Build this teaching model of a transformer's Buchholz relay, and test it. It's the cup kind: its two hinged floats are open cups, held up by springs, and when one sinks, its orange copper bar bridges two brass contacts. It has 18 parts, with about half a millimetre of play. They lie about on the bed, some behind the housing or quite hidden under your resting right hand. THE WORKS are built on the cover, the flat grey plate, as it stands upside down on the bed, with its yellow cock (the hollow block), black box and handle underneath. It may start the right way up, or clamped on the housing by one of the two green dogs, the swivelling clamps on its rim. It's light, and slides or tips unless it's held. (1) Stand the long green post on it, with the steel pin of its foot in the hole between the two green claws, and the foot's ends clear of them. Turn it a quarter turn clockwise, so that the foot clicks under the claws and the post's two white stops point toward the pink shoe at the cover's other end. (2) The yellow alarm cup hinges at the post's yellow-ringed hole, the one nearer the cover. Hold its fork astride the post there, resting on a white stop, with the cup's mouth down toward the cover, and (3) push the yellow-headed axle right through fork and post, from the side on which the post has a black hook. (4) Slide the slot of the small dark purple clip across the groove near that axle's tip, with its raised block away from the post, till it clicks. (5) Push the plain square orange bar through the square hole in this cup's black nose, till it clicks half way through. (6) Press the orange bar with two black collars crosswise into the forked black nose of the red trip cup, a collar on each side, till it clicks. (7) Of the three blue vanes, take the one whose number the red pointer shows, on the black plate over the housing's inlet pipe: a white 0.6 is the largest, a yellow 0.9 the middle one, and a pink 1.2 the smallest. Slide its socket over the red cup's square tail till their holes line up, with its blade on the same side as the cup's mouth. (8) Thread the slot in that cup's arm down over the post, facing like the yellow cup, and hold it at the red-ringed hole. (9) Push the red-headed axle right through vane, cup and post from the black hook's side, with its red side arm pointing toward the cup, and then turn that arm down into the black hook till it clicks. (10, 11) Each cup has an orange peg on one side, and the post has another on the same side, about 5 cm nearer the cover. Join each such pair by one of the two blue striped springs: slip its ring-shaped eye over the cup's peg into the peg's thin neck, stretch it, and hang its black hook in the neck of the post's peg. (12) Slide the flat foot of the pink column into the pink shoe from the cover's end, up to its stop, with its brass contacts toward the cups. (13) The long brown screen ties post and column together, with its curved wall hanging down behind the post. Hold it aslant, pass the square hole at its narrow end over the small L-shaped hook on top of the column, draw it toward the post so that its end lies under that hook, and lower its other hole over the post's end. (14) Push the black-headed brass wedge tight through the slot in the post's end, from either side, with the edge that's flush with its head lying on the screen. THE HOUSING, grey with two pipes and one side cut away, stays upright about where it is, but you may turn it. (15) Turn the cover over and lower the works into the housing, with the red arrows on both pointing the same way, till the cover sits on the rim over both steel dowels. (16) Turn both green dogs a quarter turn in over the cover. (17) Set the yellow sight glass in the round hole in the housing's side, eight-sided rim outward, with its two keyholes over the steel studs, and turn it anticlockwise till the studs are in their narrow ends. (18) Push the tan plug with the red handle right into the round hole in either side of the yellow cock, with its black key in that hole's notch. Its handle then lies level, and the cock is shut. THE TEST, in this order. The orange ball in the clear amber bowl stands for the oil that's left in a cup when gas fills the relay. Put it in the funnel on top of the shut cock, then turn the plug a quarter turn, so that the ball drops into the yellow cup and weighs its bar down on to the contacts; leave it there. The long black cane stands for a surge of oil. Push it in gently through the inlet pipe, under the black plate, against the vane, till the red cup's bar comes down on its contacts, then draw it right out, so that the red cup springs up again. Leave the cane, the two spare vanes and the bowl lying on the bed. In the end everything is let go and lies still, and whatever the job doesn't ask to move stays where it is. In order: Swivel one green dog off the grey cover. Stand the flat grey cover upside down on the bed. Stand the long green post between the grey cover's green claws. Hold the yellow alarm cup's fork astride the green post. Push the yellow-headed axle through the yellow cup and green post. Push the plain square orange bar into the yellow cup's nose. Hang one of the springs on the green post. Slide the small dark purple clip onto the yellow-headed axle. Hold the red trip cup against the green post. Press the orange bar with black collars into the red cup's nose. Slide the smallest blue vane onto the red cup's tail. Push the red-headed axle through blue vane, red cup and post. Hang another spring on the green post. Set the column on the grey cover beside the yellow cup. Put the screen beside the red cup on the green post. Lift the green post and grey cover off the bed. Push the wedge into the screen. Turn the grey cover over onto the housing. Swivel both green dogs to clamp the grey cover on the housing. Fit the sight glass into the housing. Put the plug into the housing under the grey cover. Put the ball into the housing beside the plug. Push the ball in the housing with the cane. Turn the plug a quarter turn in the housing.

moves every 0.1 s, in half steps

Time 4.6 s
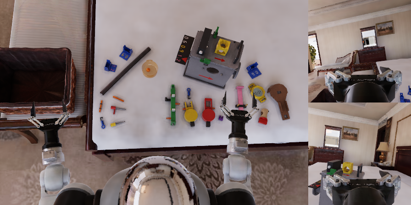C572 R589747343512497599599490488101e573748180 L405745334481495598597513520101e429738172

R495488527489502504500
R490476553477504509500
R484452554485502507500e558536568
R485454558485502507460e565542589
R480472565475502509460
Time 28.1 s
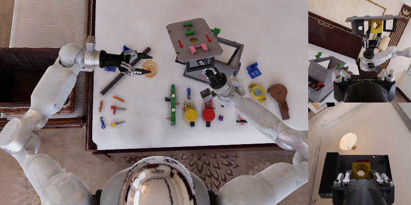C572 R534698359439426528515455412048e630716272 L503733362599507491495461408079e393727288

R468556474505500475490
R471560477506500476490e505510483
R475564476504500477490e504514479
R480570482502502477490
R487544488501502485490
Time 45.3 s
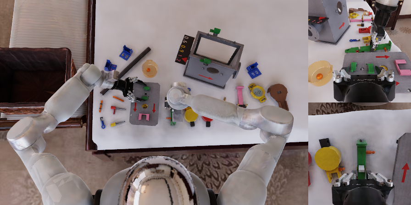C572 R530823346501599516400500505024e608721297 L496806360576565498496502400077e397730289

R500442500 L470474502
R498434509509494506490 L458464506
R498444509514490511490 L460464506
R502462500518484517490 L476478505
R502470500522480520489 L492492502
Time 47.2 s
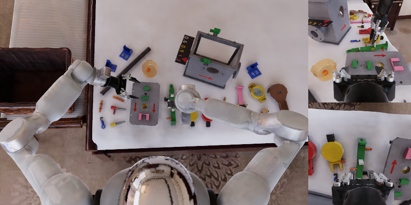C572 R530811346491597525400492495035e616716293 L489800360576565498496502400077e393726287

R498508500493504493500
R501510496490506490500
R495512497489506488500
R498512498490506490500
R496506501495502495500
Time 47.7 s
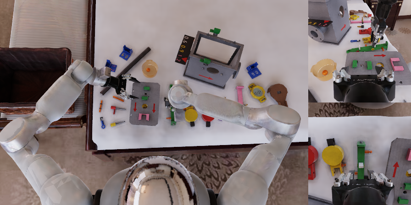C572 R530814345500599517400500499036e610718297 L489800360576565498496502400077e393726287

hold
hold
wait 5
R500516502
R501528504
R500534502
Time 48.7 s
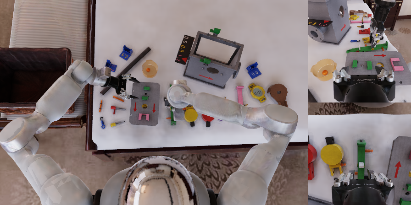C572 R530817346500599517400501499036e609719298 L489800360576565498496502400077e393726287

R500522500
R500516500
R498516500
R500518500
R500518498e495498505
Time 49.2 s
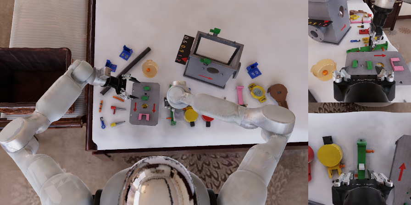C572 R530821346500599517400501499036e608720298 L489800360576565498496502400077e393726287

R500512498e495494507
R498510502
R499512504
R498510502
R500506498500502500464
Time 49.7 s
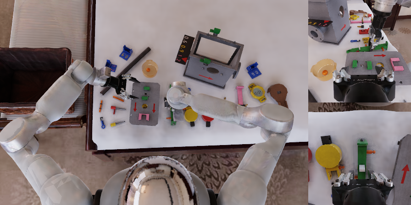C572 R530823347501599516400501499031e607720299 L489800360576565498496502400077e393726287

R498502498500502500464
R500502498500500500475
R498502498500500500478
R500502498500500500478
R500502498500500500478
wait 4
R500472498
R500442498
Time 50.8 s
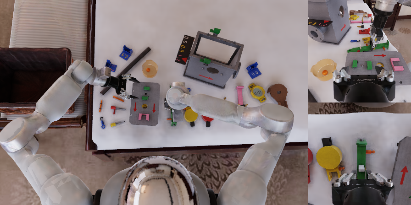C572 R530821345502599516400502499023e608719299 L489800360576565498496502400077e393726287

R497444507
R498456511510494510490
R501460504515488515490
R506462501520484520490
R502466500523480524490
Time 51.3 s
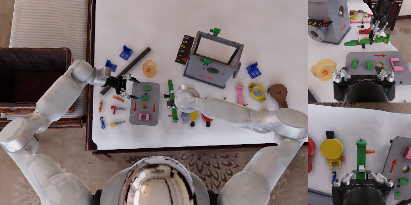C572 R529811348487595528401490489023e617714292 L489800360576565498496502400077e392726287

R507472495521480522490
R507474493521482522490
R507474493521482522490 L495470497513510502500
R509478492520484520490 L491442496523520504500
R509486494513490514490 L494446499519516502500
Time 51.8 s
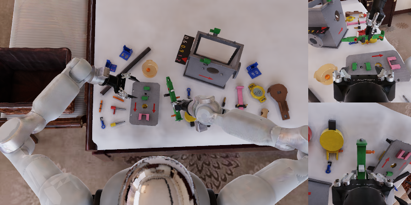C572 R530805348465584541408476470024e630709277 L487795359575566498489510401077e390724286

R507486495513488514490 L500448498519518502460
R502474500520484520490 L501446494523524504460
R509476496521482522490 L507440495527528505462
R511478496521482522490 L513446493528530507481
R515478501523484522490 L518452490527530505492
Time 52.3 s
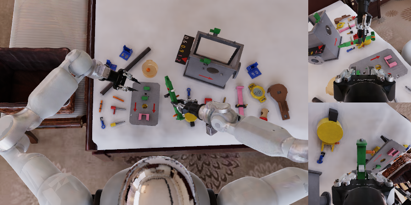C572 R529798347442566548421466449024e636705266 L488782358571570496465530411030e388718288

R516480499523484522490 L518454490527530505500
R514482499520482520490 L520460488526530507500
R515482501520482520490 L522462489526528507500
R515478505523484522490 L528466488526530507500
R515480503523484522490 L528468486526530507500
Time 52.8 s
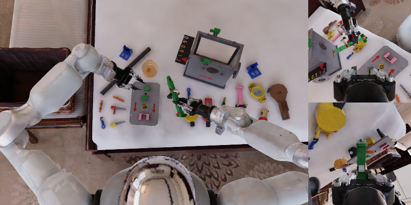C572 R530791347422541547439464429024e638705261 L493773355565576495442545432029e389714291

R515482501522482520490 L532470488525530505500
R509482502522482520490 L532474486526530507500
R509480504523482522490e487536509 L534478487526530507500
R507478507523482522490e484542509 L538478486526530507500
R508490511514492511490 L538484486526530507500
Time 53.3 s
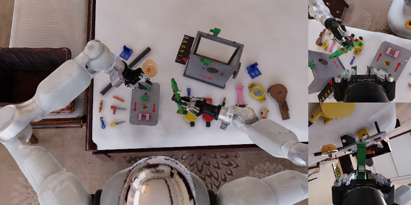C572 R531786346409516538459469414024e636710262 L500768353559581497425553461029e392711296

R506498511 L540486486526530507500
R501496506 L542488488524530508500
R501494506 L546490487524530508500
R501494506 L548494486526530509500
R501494506 L550496486526530509500
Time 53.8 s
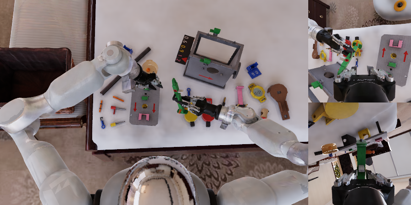C572 R531786346409515538459470414024e635712262 L510767351551586502414551494029e399710302

R501494504 L555500487524530508500
R501494504e498510492 L551504490520526506500
R501496504e500512490 L541506490513520506500e527488525
L533506493511514504500e522484520
L524506497511512504500
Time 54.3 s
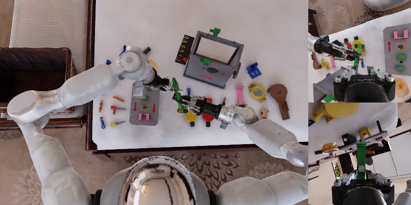C572 R531785347409515538459470414024e635713261 L520768350548588506413546517029e406709308

L522506496509510504500
L520504496507508503500
L518502497505506503500
L516504497504506501500
L516504499506506501500e510482510
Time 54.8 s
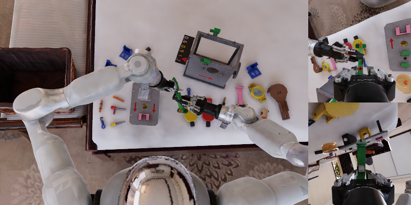C572 R531785347409515538459470414024e635713261 L524768349546588508413543524029e409709310

L514504497505506503500e509478513
L508502498503504504500
Re499508494
Re499508494
hold
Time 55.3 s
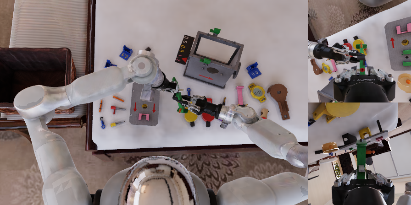C572 R531785347409515538459470414024e635714260 L526769349545589508413542527029e411706312

hold
hold
L506518499
L513536495
L516546489
L514538489
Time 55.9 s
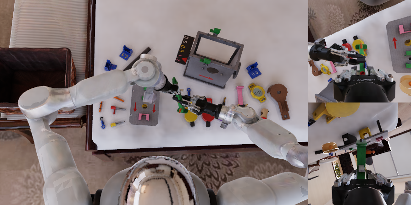C572 R531785347409515538459470414024e635714260 L528775348545589509413541527029e412709312

L509530494
L507524496e505496503
L508520498e503490505
L505516503
L505514503
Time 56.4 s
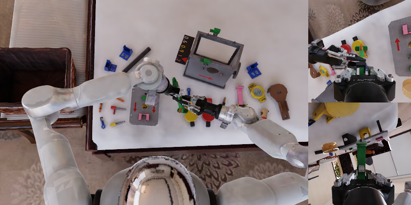C572 R531785347409515538459470414024e635714260 L530780348545589508413541527029e414709313

L504510501
L506510499
L506512501e503492504
L504512499e501488506
L498506502502500502470
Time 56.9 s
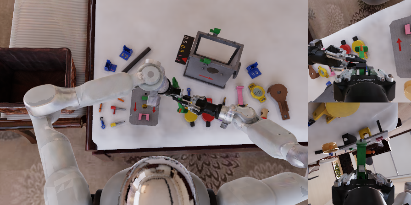C572 R531785347409515538459470414024e635714260 L531783348545589508413541527024e415709314

L500500502502500500470
L502498498500500500481
L500500500500498500484
L500500500500498500484
L500500500500500500484
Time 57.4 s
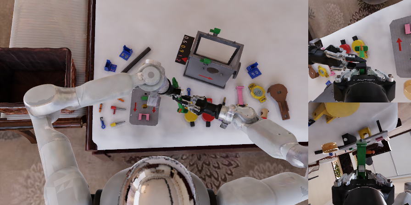C572 R531785347409515538459470414024e635714260 L532783348545589509413541527016e415709314

hold
hold
hold
hold
R500500500500500500514
R500500500500500500509
R500500500500500500508
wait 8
R521496492
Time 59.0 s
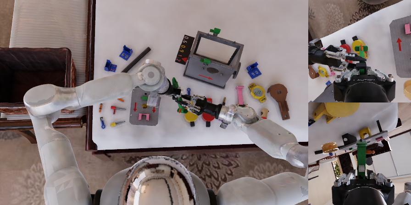C572 R532785347409515538459470414032e636713260 L532783348545589509413541527016e415709314

R542492484
R555494479
R553494479
R536500487491508506500 L472498512509494506490
R520508496482514510500 L442496524517488513490e472474493
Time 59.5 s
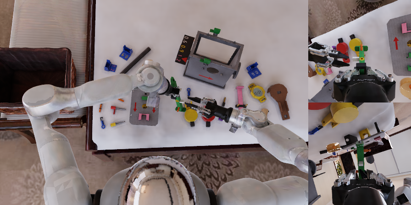C572 R542784343410514541457465417032e638709255 L528783350542590514411537526016e414708313

R504512491481512508500 L439496520517490515490e472474493
R502512491481514508500e504504479 L439494520517490515490
R505510493480516510500e504504477 L437494521520488517490
R505510493482514510500 L441496520517490515490
R505510493481514508500 L444496517517492513490
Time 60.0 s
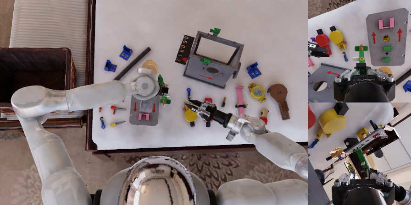C572 R543786342415515550450448430032e639709251 L512781356527591533405521521016e408704311

R505508495480516510500 L433496523520488517490
R502508491482514510500 L440496518515490515490
R502512489481514508540 L444496517515490513490
R504512491480514510540 L434494525520488517490
R504510491482512510537 L440498518517490515490
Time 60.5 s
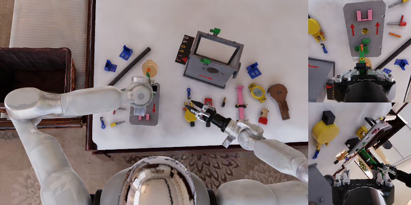C572 R544788342421516559447433447066e640708249 L496780362510586549401504513016e404701309

R504514491478516511518 L471500506507496507490
R504514491474520511507 L492500500
R504516487472520514500 Le503478505
R504514489472522514500 Le504474507
R506516489470522514500
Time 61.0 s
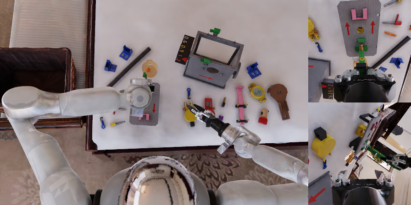C572 R546792341431523569448418475078e640707246 L494780363508586551401502511016e403698309

R504514487470520514500
R504514489472520514500
R502512489472520514500 Le505480507
R502512489472522514500 Le505476507
R504510491474522515500
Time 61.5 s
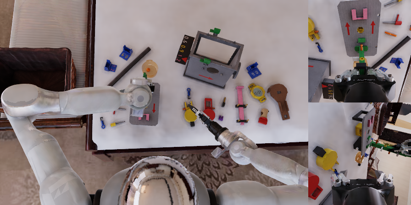C572 R547796339442533574458410508078e641705245 L494780363508586551401502512016e404695310

R505510493474520515500
R507512495472522514500
R505508493472522514500
R503506493474520513500 Le505482505
R505508495474520513500 Le505480507
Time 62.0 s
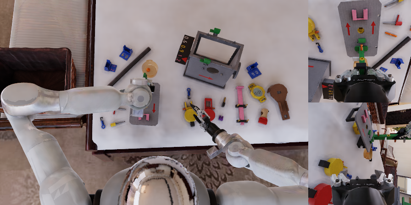C572 R549799337452546575474411538078e641704243 L494780362508586551401503512016e404694311

R505508495474522513500e500502490
R505510495474522513500e500502490
R505510495473522516500
R505510497472522514500
R505506497474522513500 Le505486505
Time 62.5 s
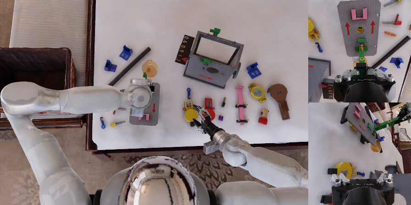C572 R551803335460559570496422563078e641704242 L494780362508586551401503512016e404692311

R504504499476522513500 Le505484505
R506508499474522513500
R504508499474522513500
R504506501474520513500
R502506500474520515500
